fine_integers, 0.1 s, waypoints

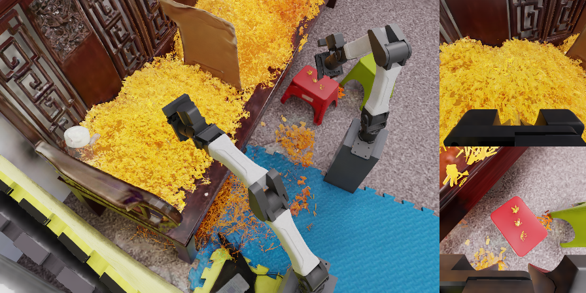R 243 -554 304, 30 -38 -87, -78 -62 0, 55. L 607 59 475, 78 -31 -55, -37 -93 1, 17. Camera 149 631 1592, 23 -45 -86, -89 -46 0
24257,-55438,30430,25661,-12340,6644,5495,60713,5928,47495,25662,-4830,13860,1668

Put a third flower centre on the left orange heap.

24270,-55412,30426,25672,-12274,6654,5448,60875,5873,45063,26001,-4873,13433,1247
